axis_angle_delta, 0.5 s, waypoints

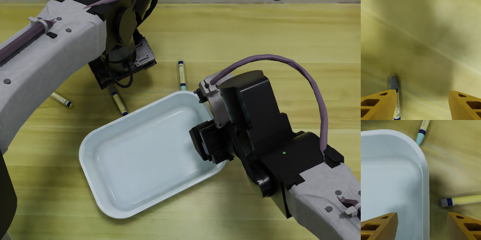R 282 -62 59, 38 34 -86, 48 -87 -13, 46. L 390 108 55, 14 9 -99, 50 -87 -1, 49. Camera 134 -21 647, 26 3 -96, 4 -100 -2

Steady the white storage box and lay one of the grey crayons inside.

right position: 0.1 0.1 -0.7; rotation: -0.44 0.90 -0.02 0.3; gripper: 4.6
left position: -3.3 2.4 -2.0; rotation: 0.42 0.87 -0.26 0.5; gripper: 4.8
